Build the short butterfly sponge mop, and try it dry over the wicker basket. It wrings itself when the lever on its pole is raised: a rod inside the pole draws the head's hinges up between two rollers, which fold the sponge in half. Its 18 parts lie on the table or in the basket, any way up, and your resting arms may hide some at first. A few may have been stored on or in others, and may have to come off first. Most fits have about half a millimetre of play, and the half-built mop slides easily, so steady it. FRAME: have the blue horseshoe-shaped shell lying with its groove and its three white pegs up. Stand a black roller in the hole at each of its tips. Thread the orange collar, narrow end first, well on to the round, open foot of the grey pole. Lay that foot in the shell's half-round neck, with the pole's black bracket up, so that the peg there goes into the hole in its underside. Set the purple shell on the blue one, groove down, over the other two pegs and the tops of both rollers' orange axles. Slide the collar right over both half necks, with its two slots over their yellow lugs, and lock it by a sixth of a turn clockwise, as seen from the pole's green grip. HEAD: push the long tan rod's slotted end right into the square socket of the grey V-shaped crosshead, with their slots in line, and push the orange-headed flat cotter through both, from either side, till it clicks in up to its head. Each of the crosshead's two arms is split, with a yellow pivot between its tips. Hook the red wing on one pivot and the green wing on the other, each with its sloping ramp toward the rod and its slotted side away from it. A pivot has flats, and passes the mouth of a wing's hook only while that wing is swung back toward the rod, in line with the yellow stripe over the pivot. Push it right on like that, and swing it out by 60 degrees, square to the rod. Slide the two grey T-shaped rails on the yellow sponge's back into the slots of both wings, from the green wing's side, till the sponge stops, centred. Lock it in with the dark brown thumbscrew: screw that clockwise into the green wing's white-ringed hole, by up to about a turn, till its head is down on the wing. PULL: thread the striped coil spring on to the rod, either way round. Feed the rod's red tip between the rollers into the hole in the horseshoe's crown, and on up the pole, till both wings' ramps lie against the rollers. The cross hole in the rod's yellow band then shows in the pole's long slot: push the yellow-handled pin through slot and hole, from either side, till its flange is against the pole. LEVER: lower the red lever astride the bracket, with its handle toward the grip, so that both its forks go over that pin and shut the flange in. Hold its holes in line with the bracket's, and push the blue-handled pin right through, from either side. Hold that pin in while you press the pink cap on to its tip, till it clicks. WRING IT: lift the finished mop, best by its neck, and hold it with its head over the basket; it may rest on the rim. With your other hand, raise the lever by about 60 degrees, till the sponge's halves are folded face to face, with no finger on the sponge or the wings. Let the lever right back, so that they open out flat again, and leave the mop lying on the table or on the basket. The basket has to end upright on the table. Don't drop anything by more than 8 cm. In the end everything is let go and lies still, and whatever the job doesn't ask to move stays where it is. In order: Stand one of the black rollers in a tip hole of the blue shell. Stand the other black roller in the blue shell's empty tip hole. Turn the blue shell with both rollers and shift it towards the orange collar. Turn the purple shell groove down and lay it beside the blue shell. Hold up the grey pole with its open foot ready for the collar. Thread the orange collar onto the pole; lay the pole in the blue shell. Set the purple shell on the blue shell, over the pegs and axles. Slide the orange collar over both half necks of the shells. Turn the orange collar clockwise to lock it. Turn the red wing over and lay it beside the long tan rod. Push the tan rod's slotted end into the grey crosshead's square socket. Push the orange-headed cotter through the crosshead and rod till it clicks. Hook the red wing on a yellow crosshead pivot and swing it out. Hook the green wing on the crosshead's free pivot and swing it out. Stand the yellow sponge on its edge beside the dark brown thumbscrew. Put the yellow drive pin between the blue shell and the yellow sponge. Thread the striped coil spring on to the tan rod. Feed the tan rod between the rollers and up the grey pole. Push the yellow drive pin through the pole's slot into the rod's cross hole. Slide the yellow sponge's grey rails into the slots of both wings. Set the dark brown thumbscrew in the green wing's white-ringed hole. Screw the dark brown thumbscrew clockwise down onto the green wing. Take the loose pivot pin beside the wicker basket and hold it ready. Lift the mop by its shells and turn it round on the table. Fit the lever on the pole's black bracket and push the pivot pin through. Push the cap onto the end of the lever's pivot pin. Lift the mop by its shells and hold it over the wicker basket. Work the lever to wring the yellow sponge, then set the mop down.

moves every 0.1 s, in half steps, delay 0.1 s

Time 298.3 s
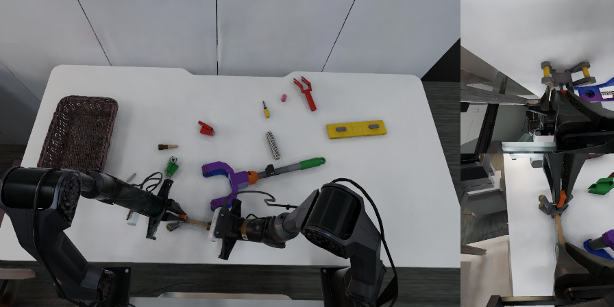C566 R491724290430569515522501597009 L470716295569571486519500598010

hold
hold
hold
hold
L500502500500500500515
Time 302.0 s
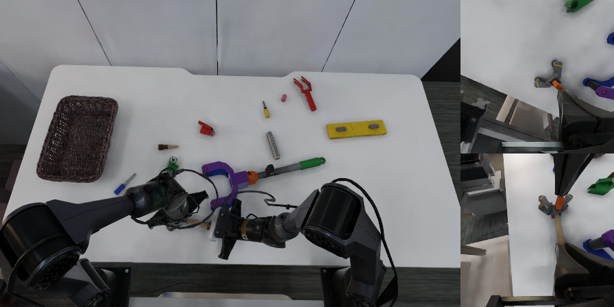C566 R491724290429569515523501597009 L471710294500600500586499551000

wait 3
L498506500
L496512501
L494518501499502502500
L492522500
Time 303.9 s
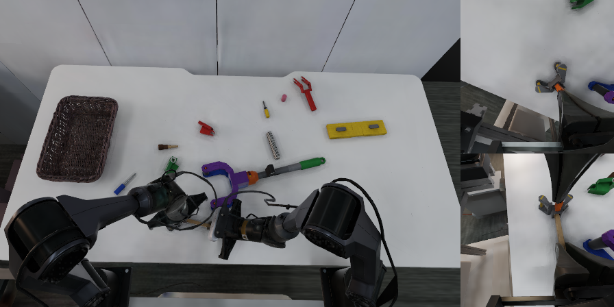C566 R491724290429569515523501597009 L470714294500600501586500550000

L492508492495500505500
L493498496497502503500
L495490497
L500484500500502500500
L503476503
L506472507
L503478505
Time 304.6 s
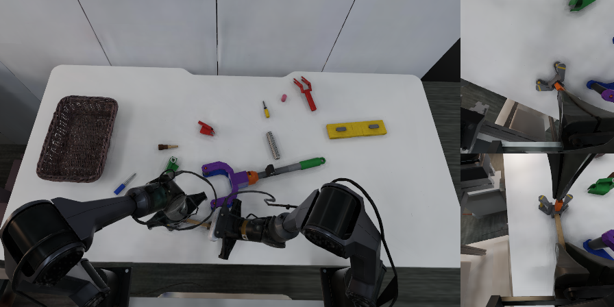C566 R491724290429569515523501597009 L470711294500600501586500550000

L503488503
L500494502
hold
hold
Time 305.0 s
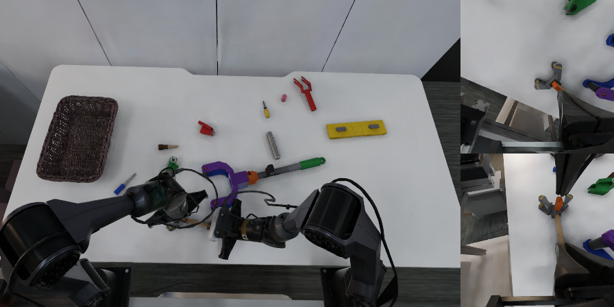C566 R491724290429569515523501597009 L471710295500600501586499550000

hold
hold
hold
hold
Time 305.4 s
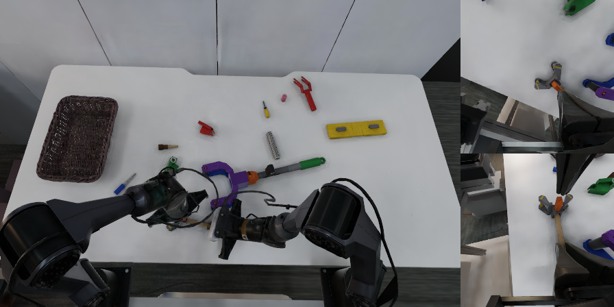C566 R491724290429569515523501597009 L471710295500600501587500550000

hold
R498496500500500498491
R498494500497500495491
R498496500
R498496500
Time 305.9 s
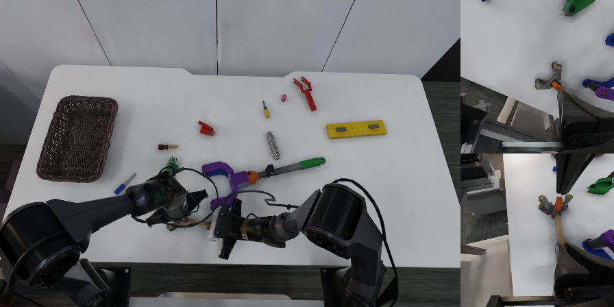C566 R491724291430570515523501597009 L471710295500600501587500550000

R496498499
R496498499
R496498499
hold
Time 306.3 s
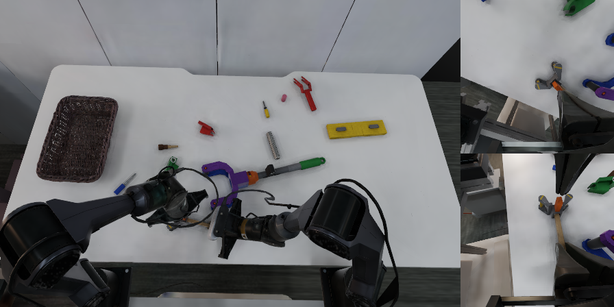C566 R491723291431571515523502597009 L471710295500600501587500550000

hold
hold
hold
hold
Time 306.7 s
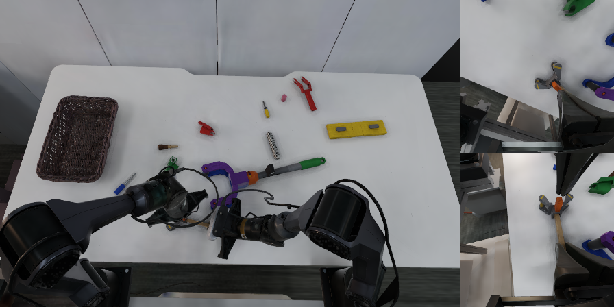C566 R491723290431571515523502597009 L471710295500600501587500550000

L500472502503502497500
L501442506505504497500
L504408532520526491535
L506390556535548485535
L507398577541566490524
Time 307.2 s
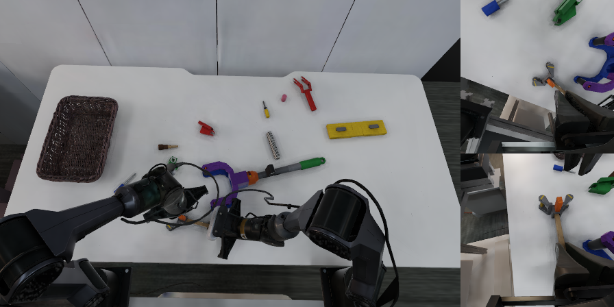C566 R491723290431571515523502597009 L472700298504600507590494543021

L507410585543576497505
L508432589538580511500
L506448589534582520500
L507468591530582527500
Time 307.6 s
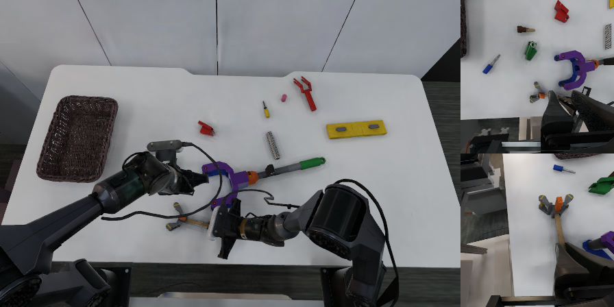C566 R491723290431571515523502597009 L473686311512596524599487501035

L507490591525582533500
L506500589522580536500
L509502591520580538500
L511500592520580538500
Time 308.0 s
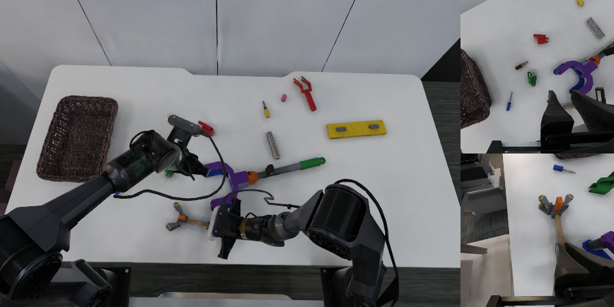C566 R491723290431571515522502597009 L474683325509594532590506456035

L511498592520582538500
L509498591519580541500
L509498591519580541500
L509506591517580543500
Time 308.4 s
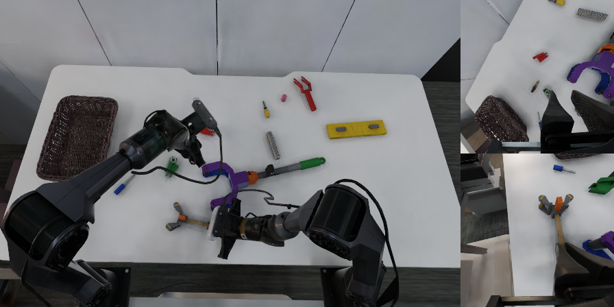C566 R491723290431571515522502597009 L476683339506592538558528423035

L508514589515578544500
L508534587512578546500
L510552586508576547500
L511578582502574547500
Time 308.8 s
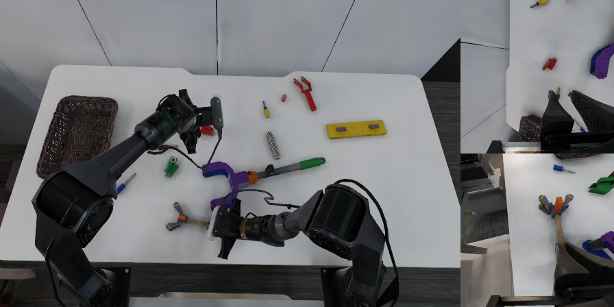C566 R491723290431571515522502597009 L476689355500591542504542409035

L510598580497570546500
L510614572494564543500
L508622564492558539500
L507580542494538524500
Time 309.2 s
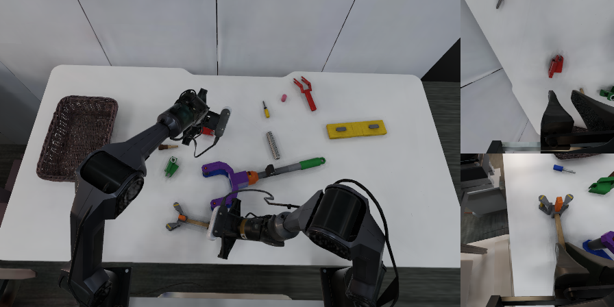C566 R491723290431571515522502597009 L476704366494592539466535413035

L505538521499520511500
L502506510501506504500
L504494509
L503496505
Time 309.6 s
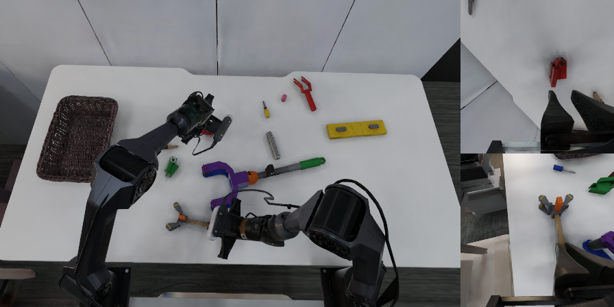C566 R491723290431571515522502597009 L477712369492592538453530417035

hold
hold
hold
hold
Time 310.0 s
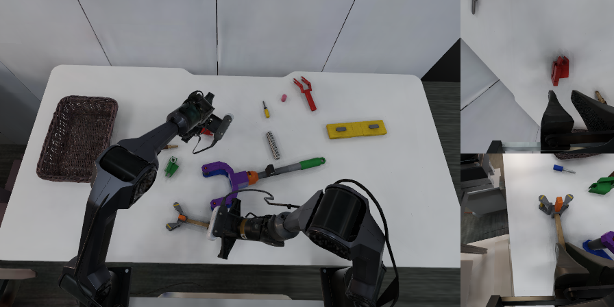C566 R491723290431571515522502597009 L477712370492592538453530417035

hold
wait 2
L499520511501500498500
L499536519
L504540522
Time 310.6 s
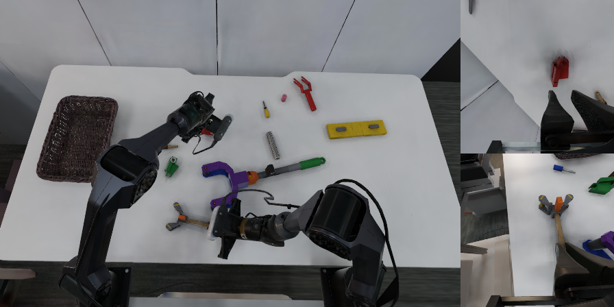C566 R491723290431571515522502597009 L476714370491592538453530417035

L502534524
L504524524
L505516521
L504508517
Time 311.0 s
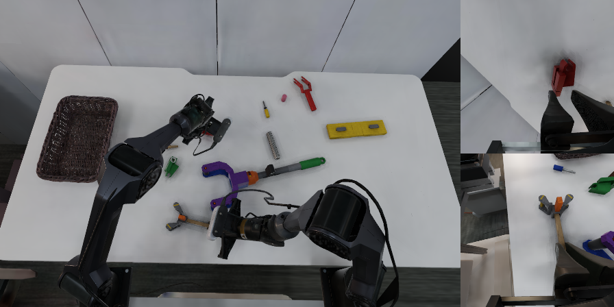C566 R491723290431571515522502597009 L476721372491592537453529417035

L504508515
L504508515
L504508517
L504510515
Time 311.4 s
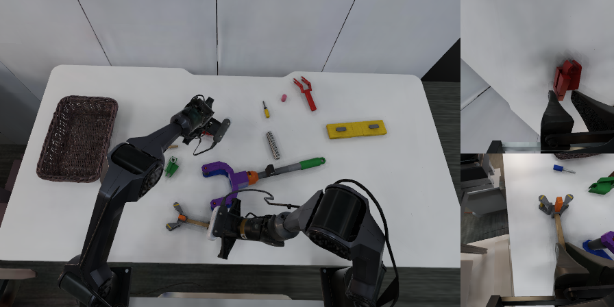C566 R491723290431571515522502597009 L476723373491592537453529417035

L504508515
L505504513
L505498511
L504496509
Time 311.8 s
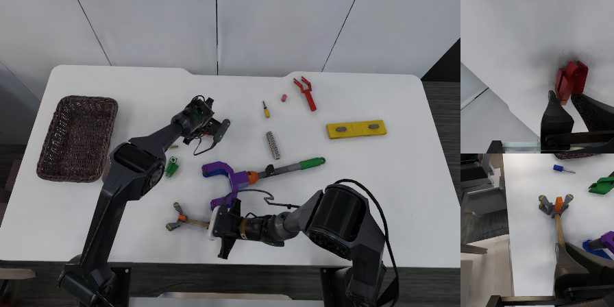C566 R491723290431571515522502597009 L476725374491592537453529417035

L504496507
L504496507
L504496507
L503496505
L503498503
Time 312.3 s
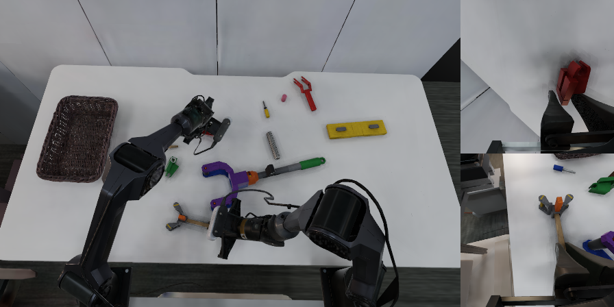C566 R491723290431571515522502597009 L476725375492592538453530417035

hold
hold
L500498502500498500465
L500498500500498500465
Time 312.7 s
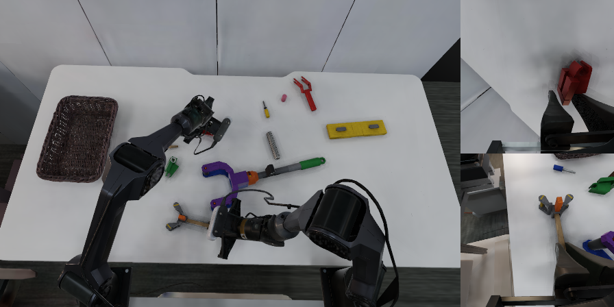C566 R491723290431571515522502597009 L476725375492592539453531417028

L500500500500498500481
L499502496498500500492
L499502496498498500492
L500502498498498500492
hold
